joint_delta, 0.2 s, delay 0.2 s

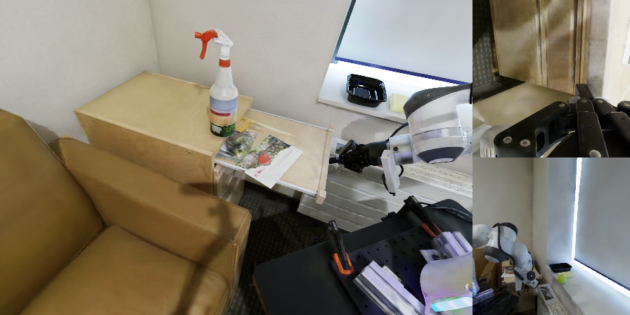R joints -96 75 47 -134 19 170 -47, 447 -112 -50, 53 63 -57, 38 43 82, 0. Camera 36 425 482, 67 -28 -69, -33 -94 7

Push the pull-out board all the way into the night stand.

R505638523558487481466515
